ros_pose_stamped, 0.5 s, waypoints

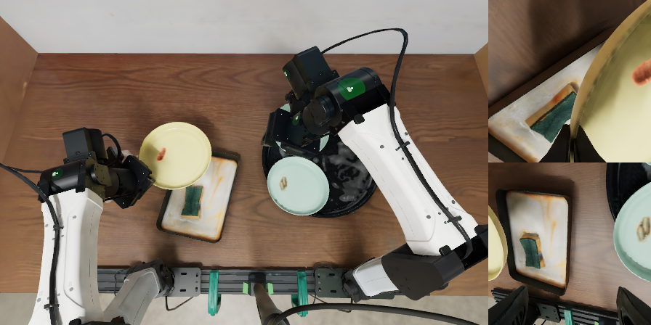R 297 -34 249, 6 36 -93, -17 -91 -37, 59. L 240 270 156, 29 -24 -93, 71 -59 38, 3. Camera 65 35 786, 34 0 -94, 1 -100 0
right_pose: {position: {x: 0.2968, y: -0.0340, z: 0.2486}, orientation: {x: -0.978, y: 0.091, z: -0.015, w: 0.186}}
right_gripper: {position: 0.0594}
left_pose: {position: {x: 0.2400, y: 0.2704, z: 0.1555}, orientation: {x: 0.889, y: 0.416, z: 0.084, w: 0.172}}
left_gripper: {position: 0.0031}

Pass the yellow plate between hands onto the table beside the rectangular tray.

right_pose: {position: {x: 0.2957, y: -0.0353, z: 0.2505}, orientation: {x: -0.978, y: 0.089, z: -0.017, w: 0.186}}
right_gripper: {position: 0.0603}
left_pose: {position: {x: 0.2084, y: 0.3264, z: 0.1480}, orientation: {x: 0.875, y: 0.446, z: 0.081, w: 0.171}}
left_gripper: {position: 0.0000}
